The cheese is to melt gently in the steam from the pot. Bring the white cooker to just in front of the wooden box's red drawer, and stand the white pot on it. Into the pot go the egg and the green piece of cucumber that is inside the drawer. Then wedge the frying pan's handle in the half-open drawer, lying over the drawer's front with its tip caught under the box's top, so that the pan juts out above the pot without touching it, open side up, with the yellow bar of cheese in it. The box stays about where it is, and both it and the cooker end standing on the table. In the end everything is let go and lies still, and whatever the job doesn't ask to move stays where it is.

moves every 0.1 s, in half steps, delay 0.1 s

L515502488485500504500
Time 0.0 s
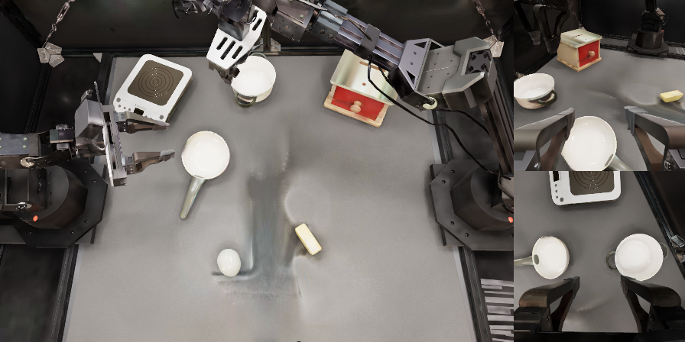C570 R483645356480598507453497412053 L454647318591533524473503596052

L531502477470502510500
R506502500505488496486 L545500467460502513500
R512502499511476493486 L548494464456502514500
R520502497512468491491 L548494462457500516500
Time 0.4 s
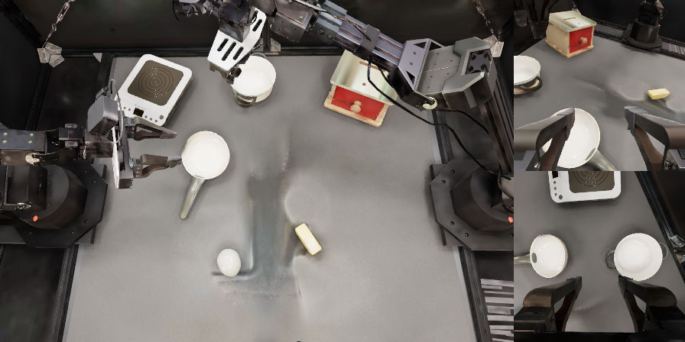C570 R484647356482598507456499410043 L458649314589543516473519594052

R525490493512466492500 L548492462459498517500
R532484489513464494500 L547494458460496519500
R538484488515464494500 L544496457462496521500
R546488485515464494500 L543496453466498522500
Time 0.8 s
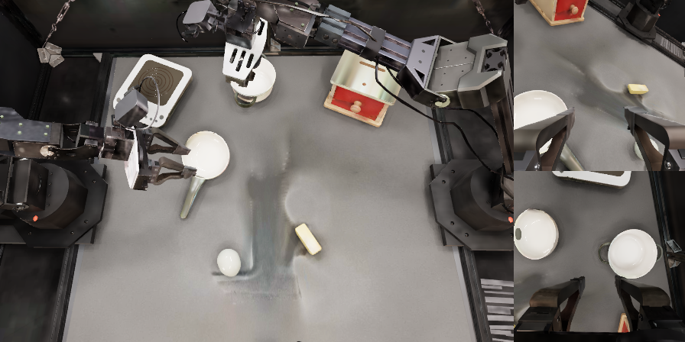C570 R489650356489599510475507403038 L464650307582557504467542584052

R550490486513464494500 L541498454469496523500
R554494485512464492500 L539498452467492523500
R556496487512464492500 L538496450469492523500
R556498485510464491500 L527494464475484523500
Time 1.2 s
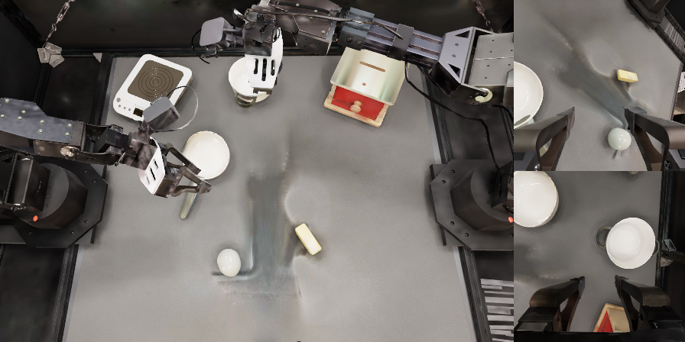C570 R499652355493599515497515401038 L470652299572569494455553571052

R556498487510464491500 L516492477482478524500
R556500485509464489500 L514492482488476524500
R556502487509464489500 L514492482490474524500
R555502487509464489500 L515496473492472523500
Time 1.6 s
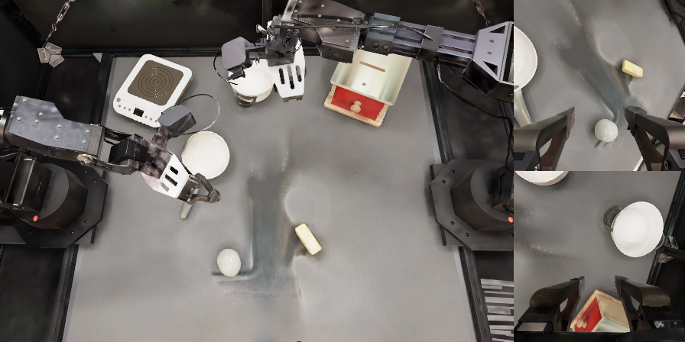C570 R509654354497598518519519404038 L472653294559580493435553555052

R556504487509466489500 L516498467492472523500
R556506487509466487500 L518502458494472522500
R556508487509464487500 L519504455496470522500
R555508487506464486500 L520504451496470522500
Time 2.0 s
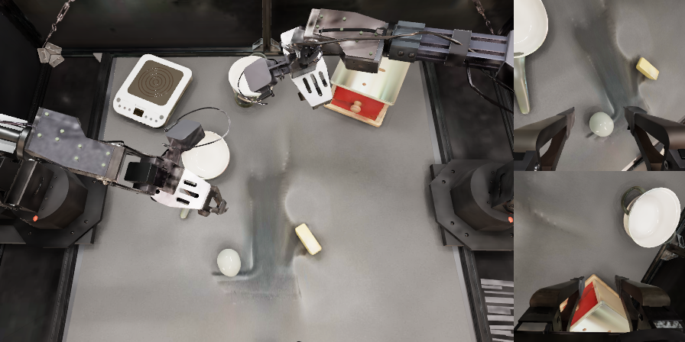C570 R520656352501597523540521411038 L473657288545589498417543536052

R555510489506464486500 L520504451498470521500
R557514489506466484500 L522504452497468519500
R557514489506466484500 L520504451499466519500
R557516489504466484500 L519508449501466518500
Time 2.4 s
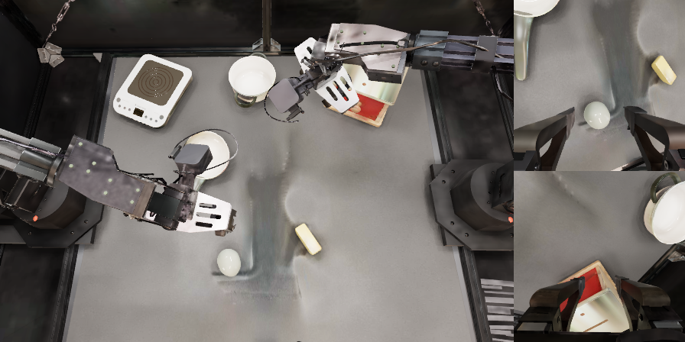C570 R530658351505596527559519422038 L476661279530595503406529516052

R556518491504464484500 L517508450501466518500
R556520491504464482500 L518508452503466518500
R554522494505466480500 L518508454503464518500
R550524495503466481500 L517508456505464517500
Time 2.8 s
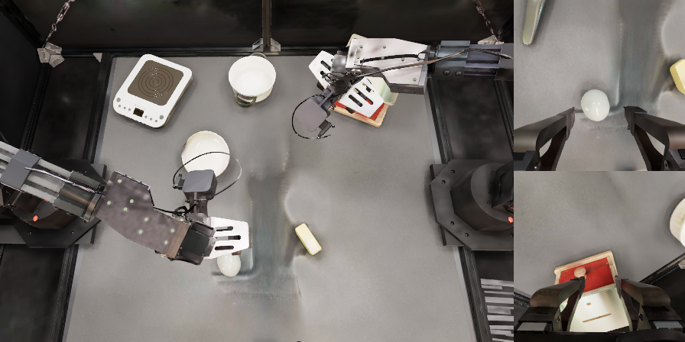C570 R540661350509595530576513436038 L478665270514599510401515493052

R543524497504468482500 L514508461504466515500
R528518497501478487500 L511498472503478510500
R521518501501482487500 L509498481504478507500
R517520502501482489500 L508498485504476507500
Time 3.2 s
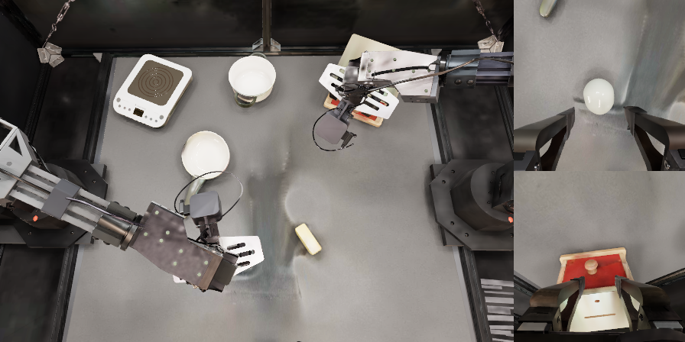C570 R547665350513593534586507449038 L479670265501599514403504475052

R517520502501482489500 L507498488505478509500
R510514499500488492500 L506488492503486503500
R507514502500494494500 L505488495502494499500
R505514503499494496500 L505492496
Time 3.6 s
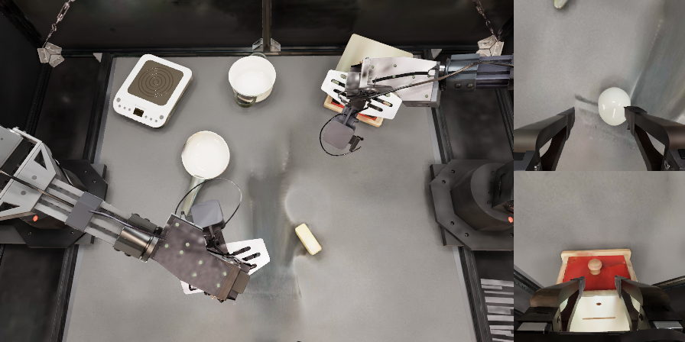C570 R549667350514592535590503456038 L480673264493598517407499464052

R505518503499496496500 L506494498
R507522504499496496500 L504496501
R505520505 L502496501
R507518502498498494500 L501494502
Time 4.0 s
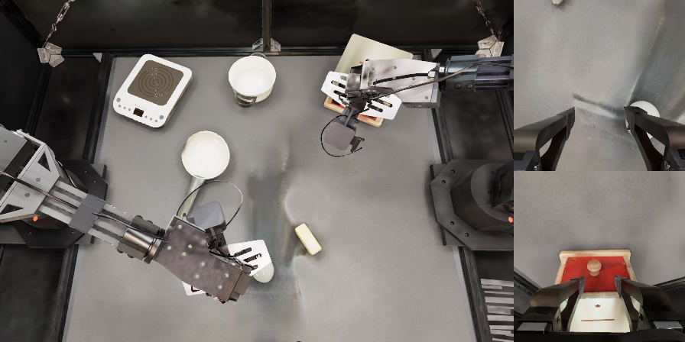C570 R549668351513592536591504458038 L480674263493598517407500464052

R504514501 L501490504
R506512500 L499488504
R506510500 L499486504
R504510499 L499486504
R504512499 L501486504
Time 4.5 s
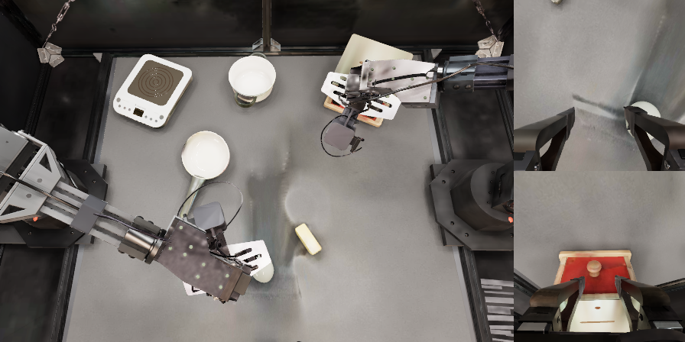C570 R549669351513592536591503458038 L480675263493598517407500464052

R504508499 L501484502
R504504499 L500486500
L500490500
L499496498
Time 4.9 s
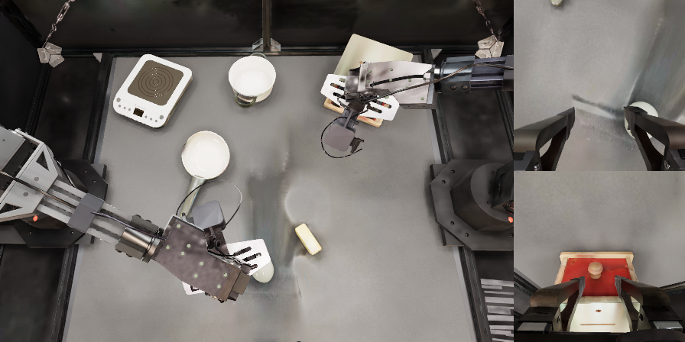C570 R550670351515592536591502458038 L480674263494598517407501464052

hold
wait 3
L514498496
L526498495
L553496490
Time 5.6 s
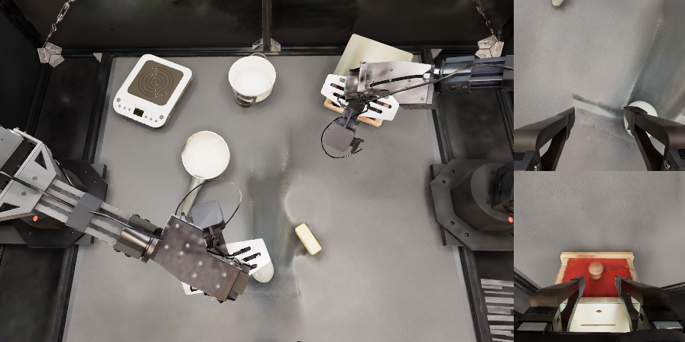C570 R550670351515592535591501458038 L481673263494598517407501463052

L567498488
L563498489
L557502497
L549504497
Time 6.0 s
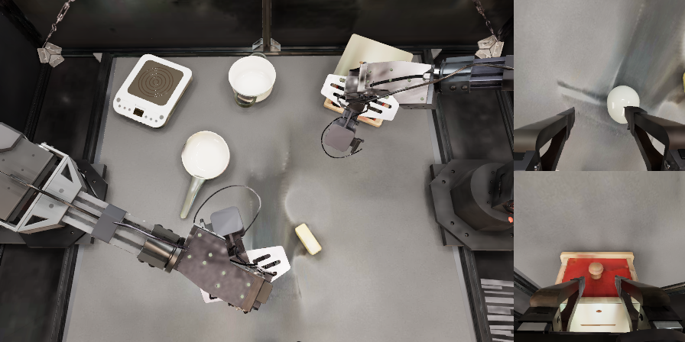C570 R550670351515592535591501458038 L489672260494598517407501464052

L544504501
L535504501
L531502500
L525502501
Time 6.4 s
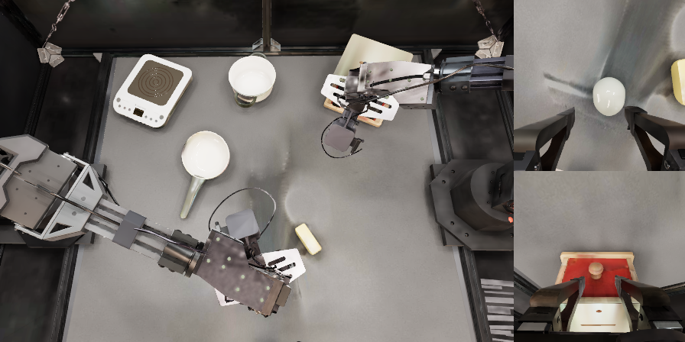C570 R550670351515592535591501458038 L495673259494598517407501464052

L516508506
L512514507
L512516507
L509520510
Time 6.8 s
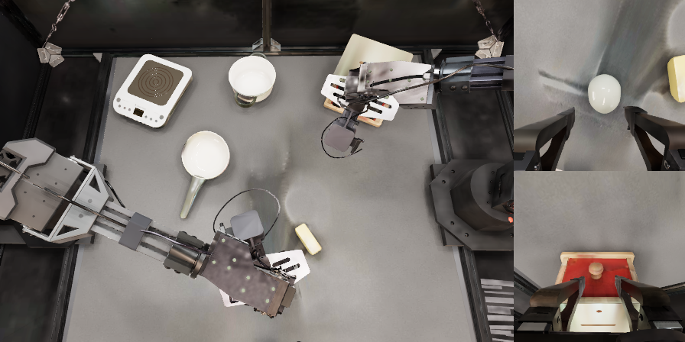C570 R550670351515592535591501458038 L497673259495598517407501464052

L507516511
L503514510
L502512508
L504510507
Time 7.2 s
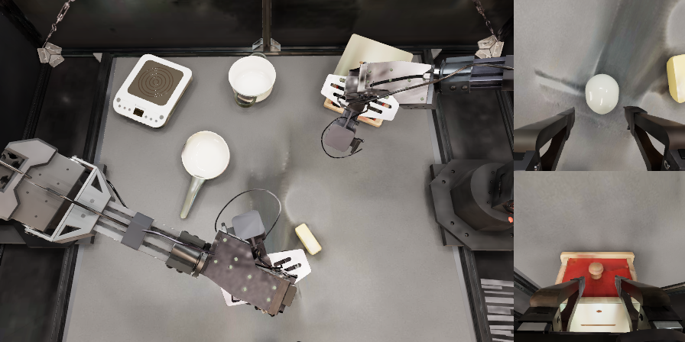C570 R550670351515592535591501458038 L497674259495598517407502464052

L504508507
L502510508
L504506505
L501504504
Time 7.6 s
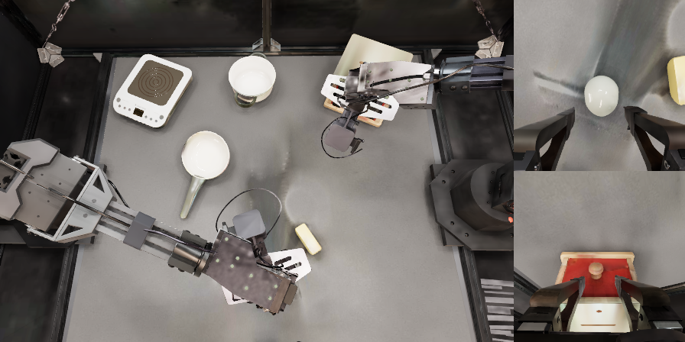C570 R550670351515592535591501458038 L497675260495598517407501464052

hold
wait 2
R504510505 L499514502498502501500
R505522509 L497526505
R511538516 L496542509
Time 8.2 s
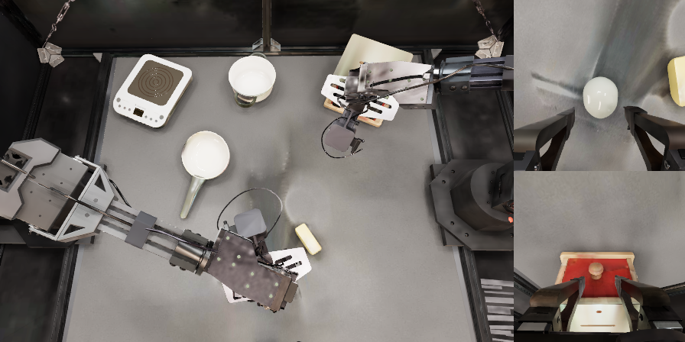C570 R550671351515592535591501459038 L497677260495598516406501465052

R512548520 L497556511
R509544518 L496552509
R506536515 L496540509
R502520508 L499522504
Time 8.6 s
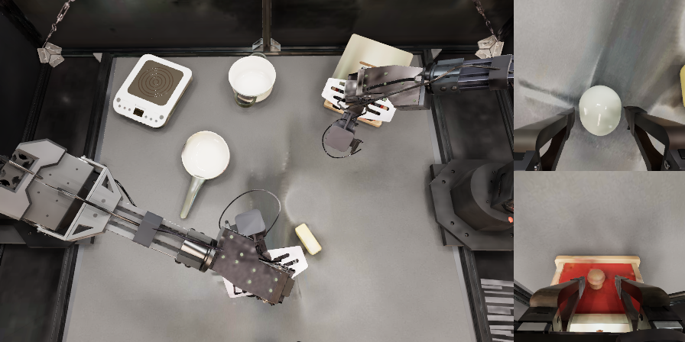C570 R551678354515592535591501459038 L497685262494599516406500465052

R503510503 L498510501
R500504500502502499473
R502502499500502500473
R499502498500500500484
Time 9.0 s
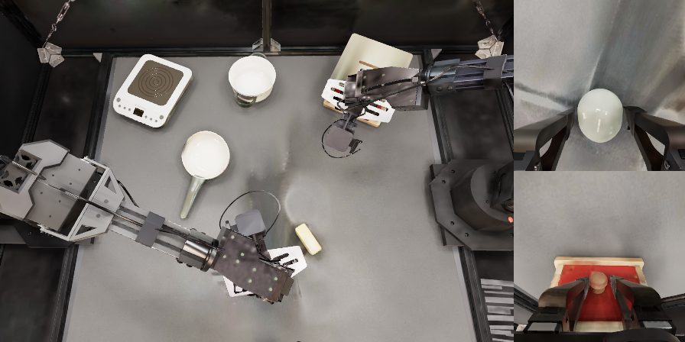C570 R552680355515592536591501458025 L497687262495599516406500465052

R500502500500500500488
R500500500500500500488
R502502499500500500488
L500500500500500500460
L500500500500500500460
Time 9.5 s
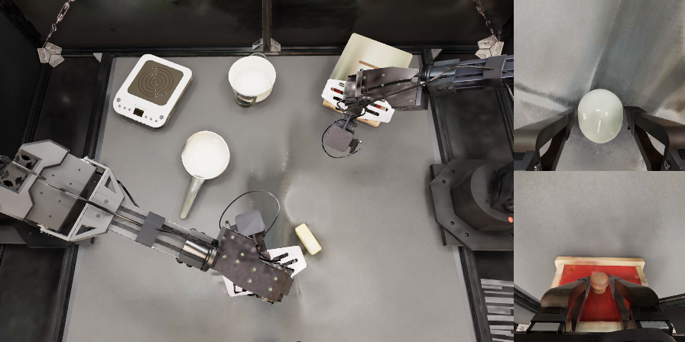C570 R552680355515592536591501458024 L497687262494599516406500465049

L500500500500500500460
L501500502500498500460
L500498500500500500460
hold
